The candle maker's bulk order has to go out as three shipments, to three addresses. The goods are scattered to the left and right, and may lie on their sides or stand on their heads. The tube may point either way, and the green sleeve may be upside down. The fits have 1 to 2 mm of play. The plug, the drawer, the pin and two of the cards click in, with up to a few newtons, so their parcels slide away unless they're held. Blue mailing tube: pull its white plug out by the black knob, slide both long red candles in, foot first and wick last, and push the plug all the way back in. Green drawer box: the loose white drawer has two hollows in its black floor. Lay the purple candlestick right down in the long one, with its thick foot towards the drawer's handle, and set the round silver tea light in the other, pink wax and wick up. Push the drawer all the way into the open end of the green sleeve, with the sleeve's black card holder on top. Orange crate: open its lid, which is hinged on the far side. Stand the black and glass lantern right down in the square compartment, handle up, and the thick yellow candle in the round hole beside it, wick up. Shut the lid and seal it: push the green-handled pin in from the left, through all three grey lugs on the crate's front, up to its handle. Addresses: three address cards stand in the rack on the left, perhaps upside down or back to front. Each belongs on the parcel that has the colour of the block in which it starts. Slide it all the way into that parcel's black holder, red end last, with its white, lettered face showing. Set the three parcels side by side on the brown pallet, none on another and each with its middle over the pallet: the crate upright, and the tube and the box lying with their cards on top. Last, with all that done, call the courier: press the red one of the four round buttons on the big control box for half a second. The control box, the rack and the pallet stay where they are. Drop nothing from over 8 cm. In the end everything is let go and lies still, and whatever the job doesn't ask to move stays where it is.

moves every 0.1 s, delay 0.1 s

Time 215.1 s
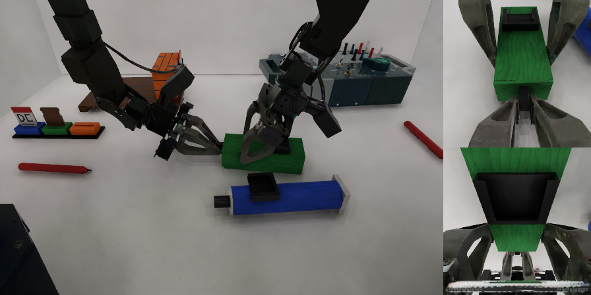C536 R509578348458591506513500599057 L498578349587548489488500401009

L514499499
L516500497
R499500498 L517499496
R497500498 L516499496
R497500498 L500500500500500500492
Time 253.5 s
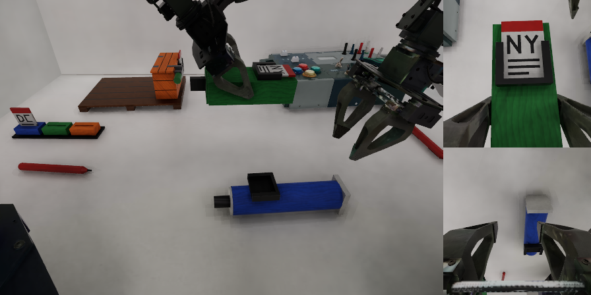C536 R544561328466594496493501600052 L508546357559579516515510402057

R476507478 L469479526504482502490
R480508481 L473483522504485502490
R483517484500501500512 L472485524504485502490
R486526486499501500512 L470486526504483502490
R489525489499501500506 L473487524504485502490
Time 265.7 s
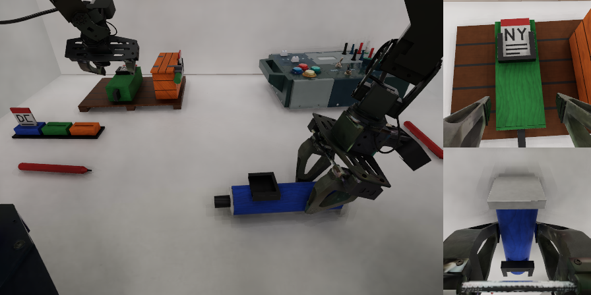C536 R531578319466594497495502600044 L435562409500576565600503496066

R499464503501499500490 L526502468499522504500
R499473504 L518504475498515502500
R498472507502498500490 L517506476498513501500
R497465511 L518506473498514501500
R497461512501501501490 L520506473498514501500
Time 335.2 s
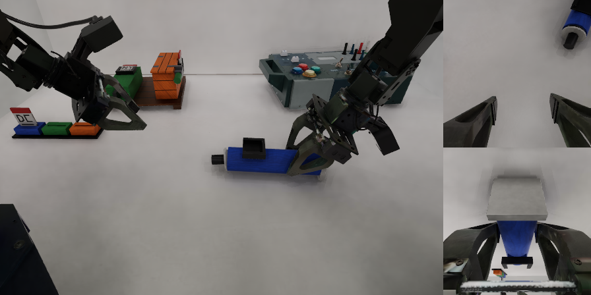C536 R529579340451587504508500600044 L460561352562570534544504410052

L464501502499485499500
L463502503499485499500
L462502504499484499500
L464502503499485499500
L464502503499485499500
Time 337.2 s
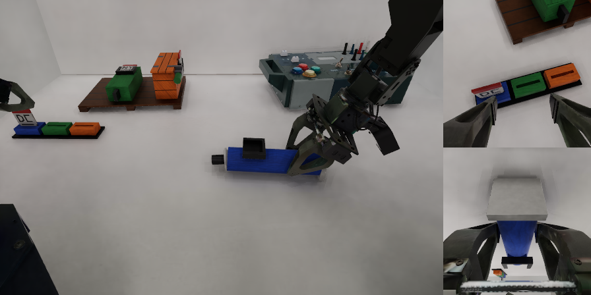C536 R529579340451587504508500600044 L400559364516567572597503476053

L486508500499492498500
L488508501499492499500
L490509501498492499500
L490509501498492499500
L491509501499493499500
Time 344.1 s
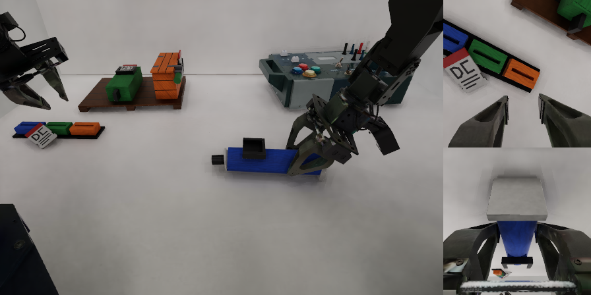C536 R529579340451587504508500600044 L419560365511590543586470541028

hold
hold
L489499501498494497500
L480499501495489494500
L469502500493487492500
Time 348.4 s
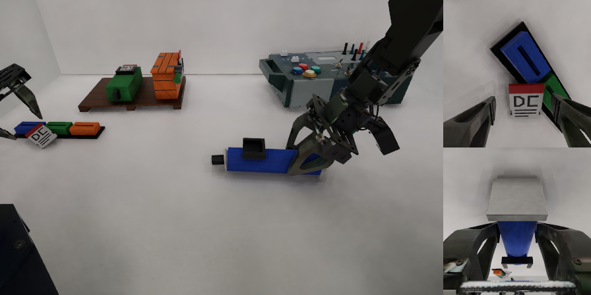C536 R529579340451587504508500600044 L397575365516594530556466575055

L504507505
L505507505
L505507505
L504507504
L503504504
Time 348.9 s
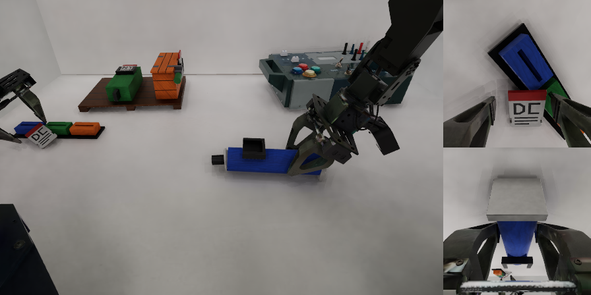C536 R529579340451587504508500600044 L397578366516594530557466575055

L504502502
L504500503
L504500502
L503500502
L502500502
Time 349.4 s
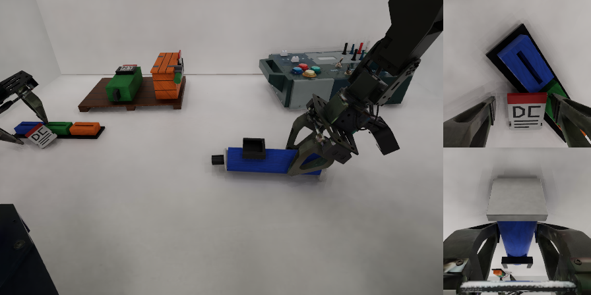C536 R529579340451587504508500600044 L398579367516594531557466575055

hold
hold
hold
L501500500501500500473
L501500500500500500473
L501500499500500500484
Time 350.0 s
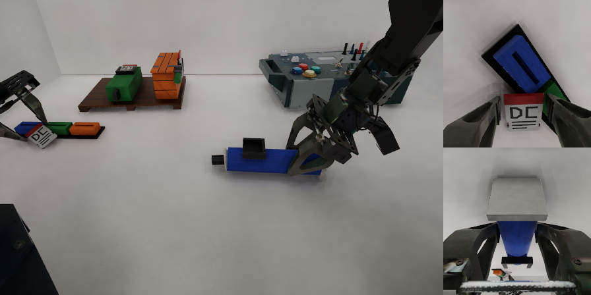C536 R529579340451587504508500600044 L398579368516594531558466574041

L501500498500500500490
L501500498500500500490
L500500499500500500490
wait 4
L501491499
L500482499
L499475500
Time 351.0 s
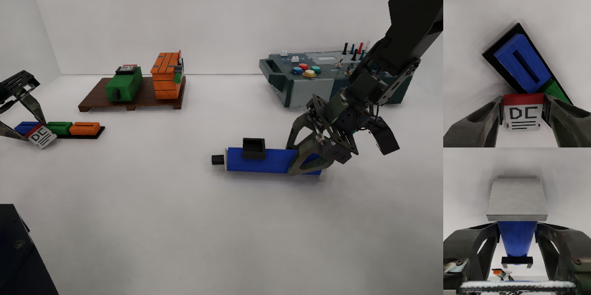C536 R529579340451587504508500600044 L399578367516594530558466574039

L498471502
L513476498498496500490
L527482494495493499490
L532487493495494499490
L535491491495495499490
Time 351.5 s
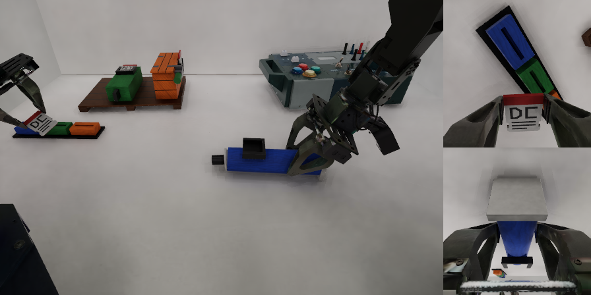C536 R529579340451587504508500600044 L404570365516595528552468579039

L535493490496495500490
L536494490496495500490
L538495490496495500490
L539496489496495500490
L538496489497495500490
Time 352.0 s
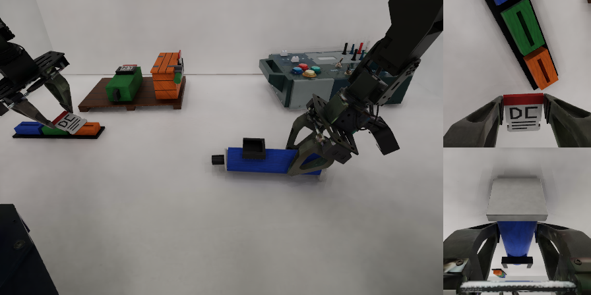C536 R529579340451587504508500600044 L423568360515597521542474587039

L538497489497496500490
L538498489496496500490
L538498489496496499490
L538499489496496499490
L538499488496495500490
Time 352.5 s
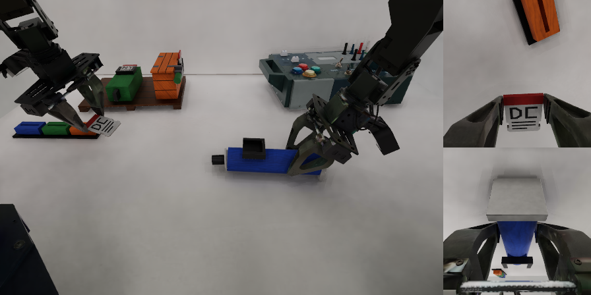C536 R529579340451587504508500600044 L441567356515597516535479591039

L538500489497496500490
L538499489497496500490
L538500488496496499490
L538500489496496499490
L538501489496496500490
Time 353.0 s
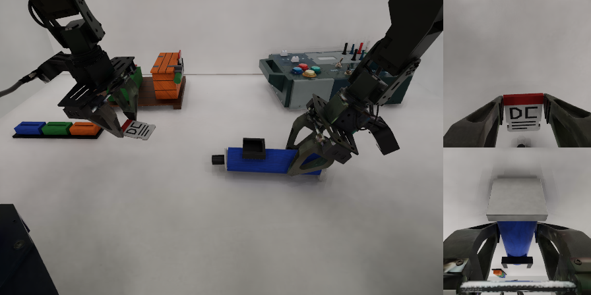C536 R529579340451587504508500600044 L458567351516598512527484595039

L539501490496496500490
L539502491496496499490
L539503491496495499490
L539503492495494499490
L537504491495495500490
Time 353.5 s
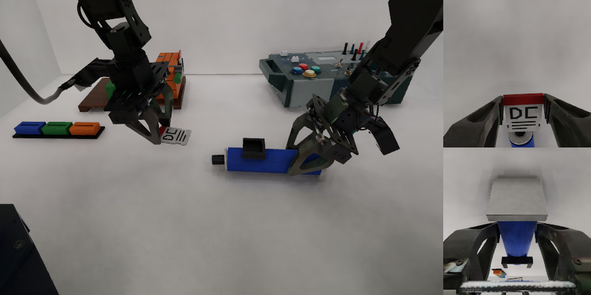C536 R529579340451587504508500600044 L474568346517598508519489598039

L526503495497497500490
L521504497497498500490
L519505498497497500490
L518505497497496500490
L517504498498497500490
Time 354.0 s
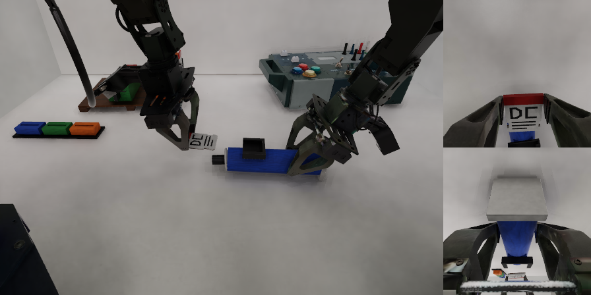C536 R529579340451587504508500600044 L485569343517598504514494599039

L513504499498497500490
L511503499
L510503499498498500490
L510502500
L509503499498498500490
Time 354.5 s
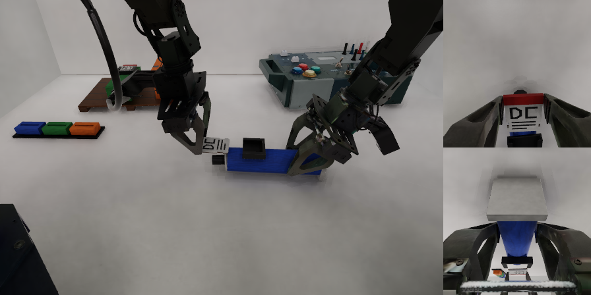C536 R529579340451587504508500600044 L490570342517598502511496599039

L508502500498497500490
L506502500
L503501501
L502501502
L502500502
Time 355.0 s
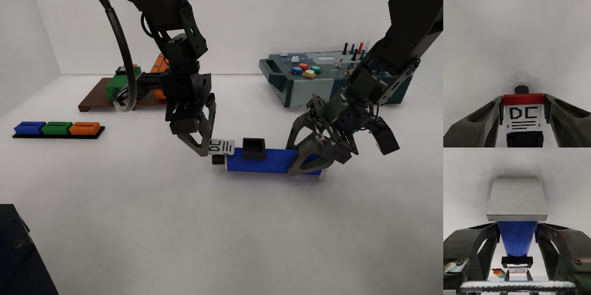C536 R529579340451587504508500600044 L492571342517598501510497599039

L501501502
L501501502
hold
hold
hold
hold
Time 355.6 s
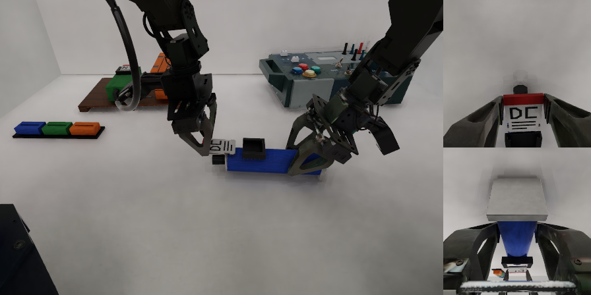C536 R529579340451587504508500600044 L493571342517598501509498600039

L503500500
L506501499
L508501497
L507501498
L504500499
hold
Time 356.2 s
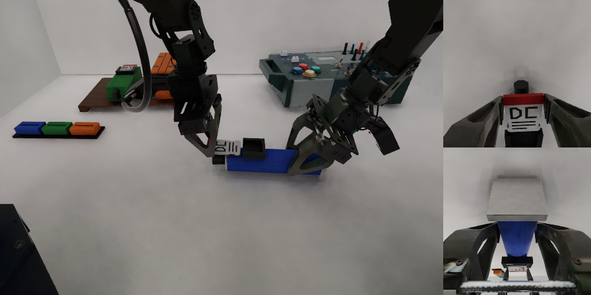C536 R529579340451587504508500600044 L495571342517598500508498600039

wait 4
L501500500
L502499500
L502500500
L503499500
L503500501
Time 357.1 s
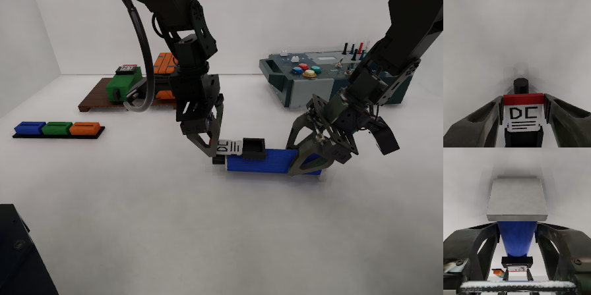C536 R529579340451587504508500600044 L496571342517598500509498600039

L503500499
L504500500
L508500500
L508500499
L507500499
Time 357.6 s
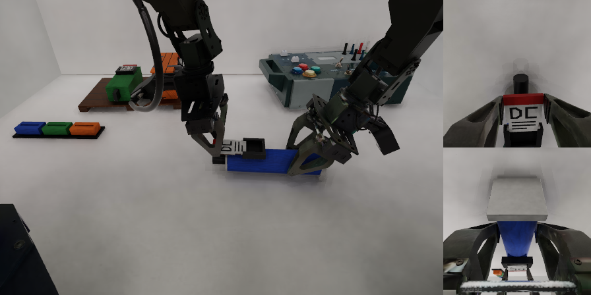C536 R529579340451587504508500600044 L498571342517598500509498600039

L507500500
L506500500
L507500499
L508500500
L507500499
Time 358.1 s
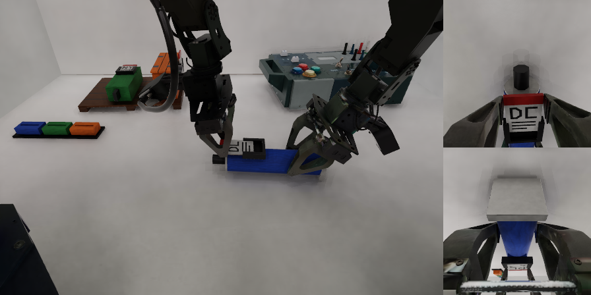C536 R529579340451587504508500600044 L501571341518598500508498600039

L507500499
L508500499
L508500499
L508500499
L509500499
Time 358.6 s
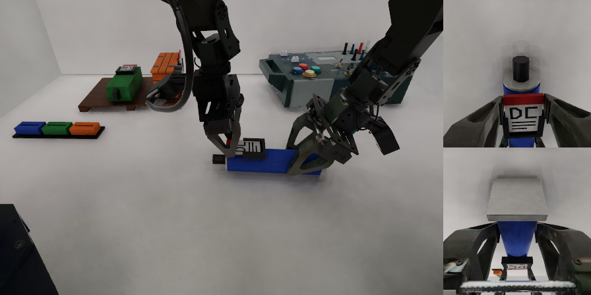C536 R529579340451587504508500600044 L504571341517598500508498600039

L508500499
L508500499
L509500498
L510500498
L512500497
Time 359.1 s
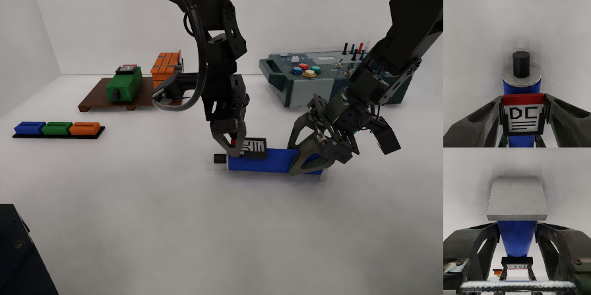C536 R530580340451587505509500600044 L506571342517599500508499600039

R498500498 L514500497
R497499499 L514499496
R497500498 L500500500500500500490
R497500497
R497500497
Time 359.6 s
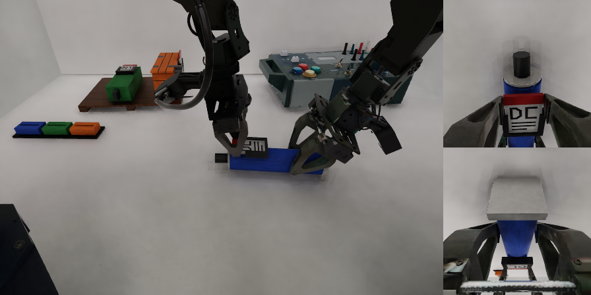C536 R530580341451587505509500600044 L506571342516599500508499600039

R497499498
R497500498 L502499500500500500515
R497500497 L502499501501500499515
R497500498 L502499501501500499510
hold
L497493500
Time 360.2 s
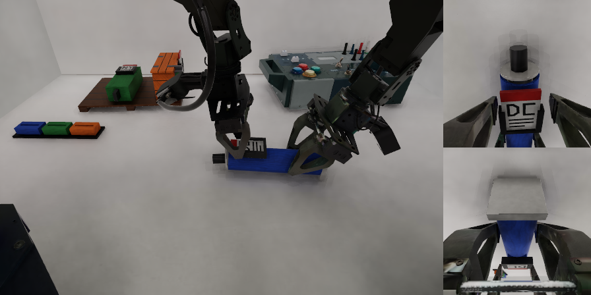C536 R529579340451587504509500600044 L507571342516599501508498600052

L495486499
L481486501
L466489503500500501500
L470493505
L471503505499498500460
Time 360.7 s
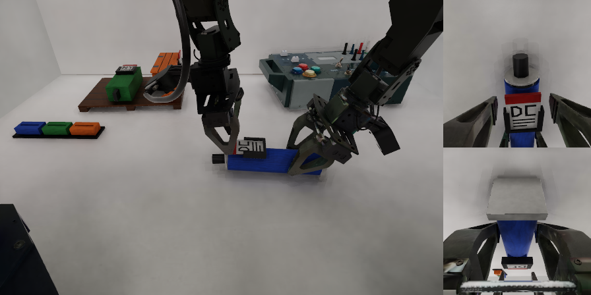C536 R529579340451587504509500600044 L502568342516599500509498600052

L473509502499499500460
L473510503500498500462
L481512503500498500481
L488514502
L491516500
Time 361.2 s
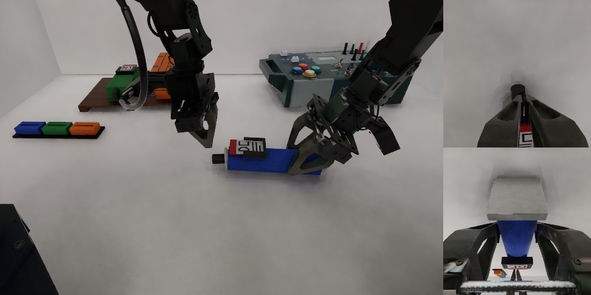C536 R529579340451587504509500600044 L493572343517599501509498600000

L493511500
L493509499
L493509499
L494510500
L494510499
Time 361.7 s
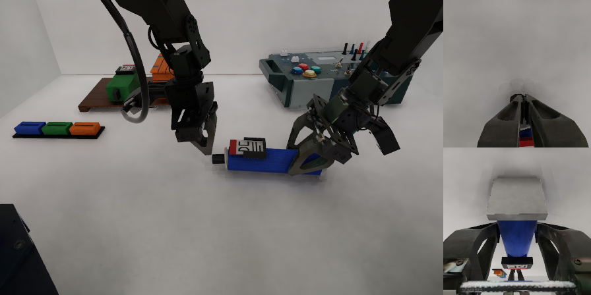C536 R529579340451587504508500600044 L493576343517599501508498600000

L494511499
L494510498
L494508496
L495504497
L496502497
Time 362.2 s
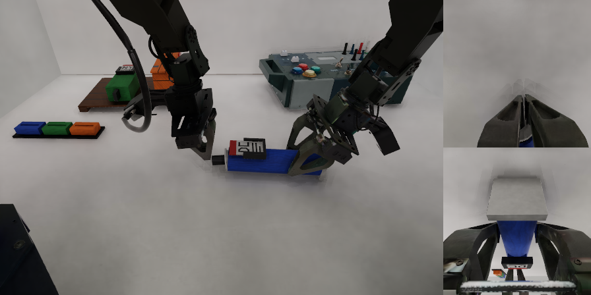C536 R529580340451587504508500600044 L493579344517599501507498600000

L496502498
L495502498
L496502497
L497501499
L498501499
L499500501
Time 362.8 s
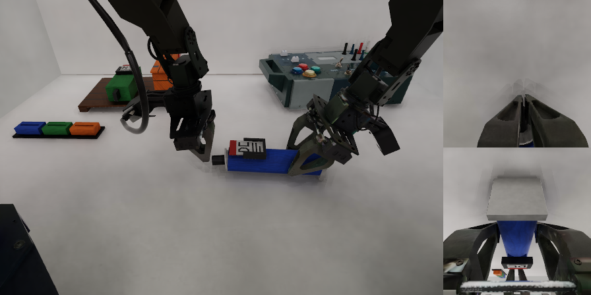C536 R529580340451587504508500600044 L492579343516599500508498600000

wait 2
L500500499
L501499498
L502500497
L506499498
L510498498
L510499498
L511499498
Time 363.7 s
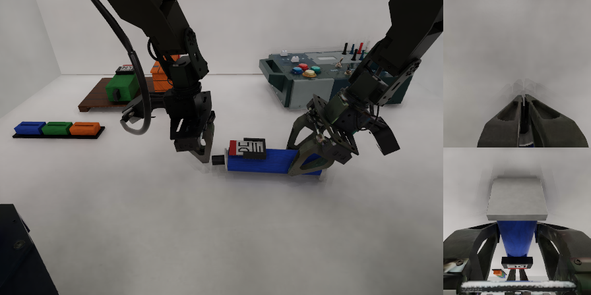C536 R529580340451587504508500600044 L492579342516599500507499600000

L513498500
L511498501
L512498501
L514497500
L515497499
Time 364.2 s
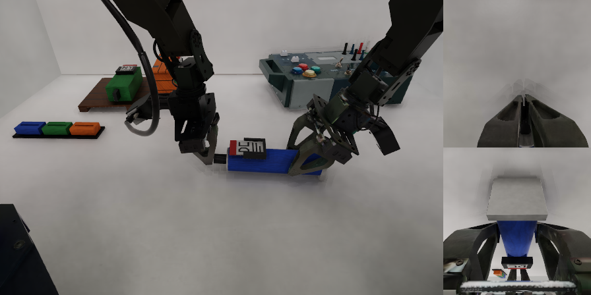C536 R529580340451587504508500600044 L494580342515599499506500600000

L518497500
L520497499502503499500
L520496498502503499500
L500500500500500500500
hold
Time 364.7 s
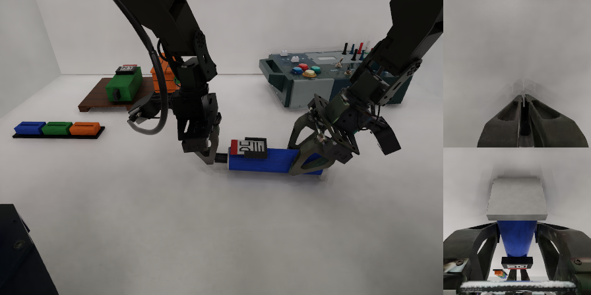C536 R530580340451587505509500600044 L494580342513599499505500600000

R498499498
R498500498 L502499500
L502499500
R498500499500499500516 L503499500
R499499499500499500516 L503498501
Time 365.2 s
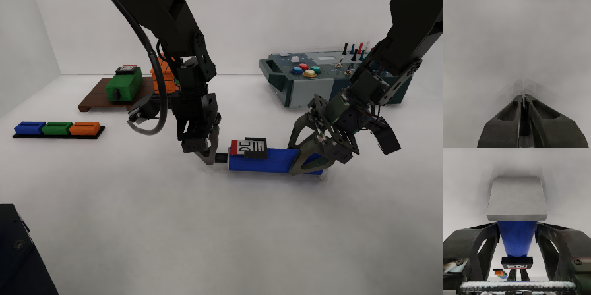C536 R530580340451587504509500600047 L494580342514599499505500600000

R502493499500500500510 L496498501
R508487499 L489498501
R514478500 L487481502
R519473500 L486463503
R520475501 L501457503501500503500
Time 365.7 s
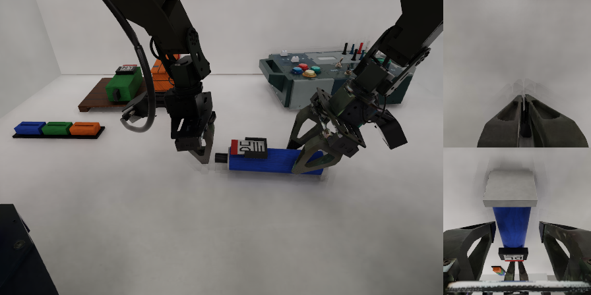C536 R531575339450587503508501600058 L491577342514599499506501600000

R518478502 L514461501501500507500
R516482501 L523466501502502508500
R518478504504499498500 L534472501503504507500
R522474506508498496500 L538478501503503507500
R524471508510497495500 L541482501503502508500
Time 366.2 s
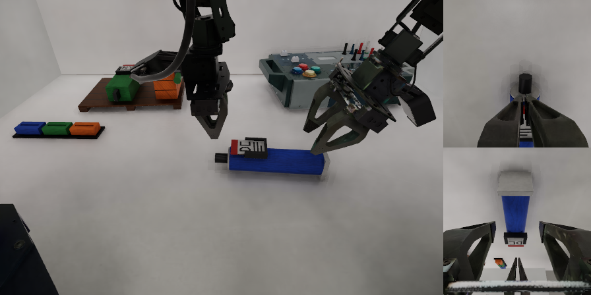C536 R537563340452587507507496600058 L500563341503600499506501600000

R530475509510497495500 L542491499502502509500
R534480510510497495500 L543497499502502509500
R537482511511498494500 L542499499502502509500
R538484512511498494500 L536510500502502509540
R540486512511497494500 L532521500502502508540
